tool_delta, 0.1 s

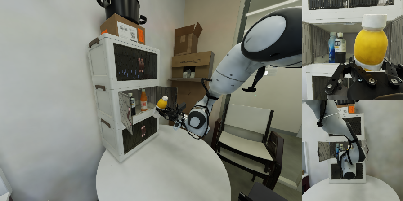R 58 238 692, -77 -26 58, 60 0 80, 66. Camera 612, 0 25 97, 100 1 0

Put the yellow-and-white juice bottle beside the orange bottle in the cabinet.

R553488538501516500460
